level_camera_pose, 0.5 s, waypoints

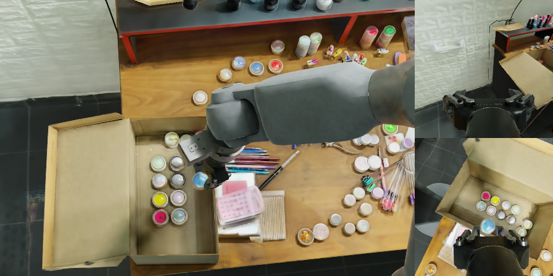R -12 1043 262, -21 97 -11, -48 0 88, 35. L -561 935 101, 23 59 78, 96 1 -29, 102. Camera 1201, 0 95 32, 100 0 0
R497761315479597489452500588035 L360734275523559578596501471102

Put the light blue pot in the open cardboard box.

R488768299483597482428500569028
